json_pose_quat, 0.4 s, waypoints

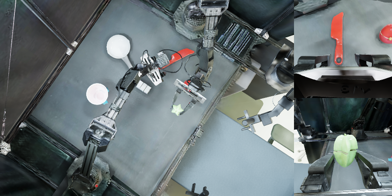R -167 -14 208, 2 100 -7, 100 -2 1, 39. L 0 -164 57, -31 -55 -77, -88 47 1, 50. Camera -99 117 1417, 5 -9 -99, -83 -55 0
{"right": {"position": [-0.167, -0.014, 0.208], "rotation": [0.477, -0.519, -0.514, -0.488], "gripper": 0.039}, "left": {"position": [0.000, -0.164, 0.057], "rotation": [0.293, 0.485, -0.807, 0.167], "gripper": 0.050}}

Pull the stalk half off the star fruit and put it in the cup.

{"right": {"position": [-0.168, -0.014, 0.211], "rotation": [0.481, -0.517, -0.512, -0.489], "gripper": 0.000}, "left": {"position": [-0.001, -0.027, 0.164], "rotation": [0.307, 0.581, -0.706, 0.262], "gripper": 0.051}}
